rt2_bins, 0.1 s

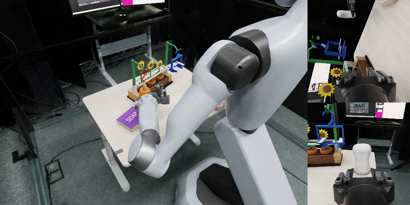R 443 -251 119, 92 9 -38, 12 -99 4, 50. L 487 49 106, 57 -75 -34, -35 15 -92, 21. Camera -252 611 825, 62 -41 -67, -56 -83 -1

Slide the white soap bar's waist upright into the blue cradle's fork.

0 130 133 128 129 125 129 228 128 128 128 128 128 128 192
